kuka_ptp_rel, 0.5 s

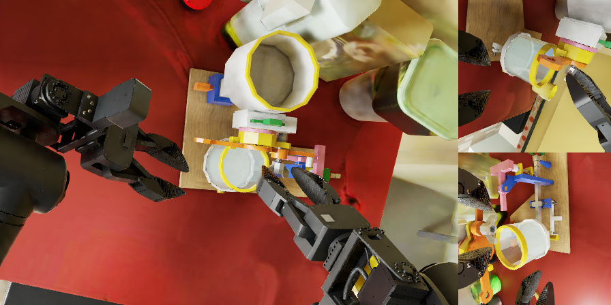R joints 105 -139 -100 -120 47 -20 72, 451 2 200, 50 28 -82, -25 95 17, 54. L joints -16 31 -10 -91 11 34 -90, 399 118 108, -13 -93 -35, -92 -2 40, 35. Camera 366 336 868, 12 -35 -93, 28 -89 37

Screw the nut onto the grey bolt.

R: PTP_REL {A1 1.15, A2 1.46, A3 -0.08, A4 -1.64, A5 1.55, A6 1.00, A7 -1.41}
R: GRIP(54.2)
L: GRIP(35.1)
